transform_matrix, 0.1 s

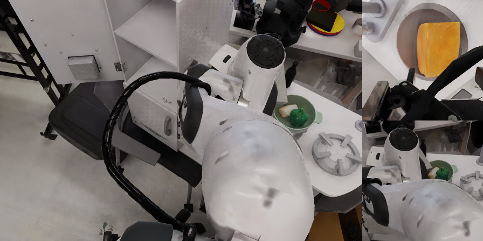R 694 -224 358, 35 0 -94, -93 -3 -35, 81. Camera 199 -70 1064, 51 -1 -86, -2 -100 0
matrix: 0.027 -0.935 0.354 0.694 -1.000 -0.027 0.004 -0.224 0.006 -0.354 -0.935 0.358; gripper: 0.081

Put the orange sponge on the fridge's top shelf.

matrix: 0.029 -0.931 0.363 0.697 -1.000 -0.031 0.000 -0.233 0.011 -0.363 -0.932 0.355
